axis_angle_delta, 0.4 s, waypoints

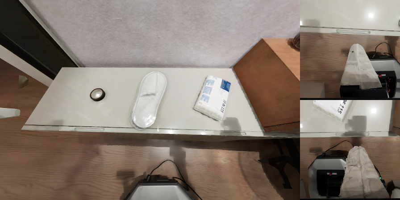R 333 -294 195, 37 10 -92, -9 -99 -14, 0. L 353 292 212, 38 -8 -92, 0 -100 9, 0. Camera 294 30 359, 45 1 -89, -2 -100 -3

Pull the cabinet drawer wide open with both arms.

right position: 1.6 5.0 -11.9; rotation: -0.11 0.99 0.12 24.2
left position: 2.3 -3.7 -12.9; rotation: 0.14 0.98 -0.13 24.2
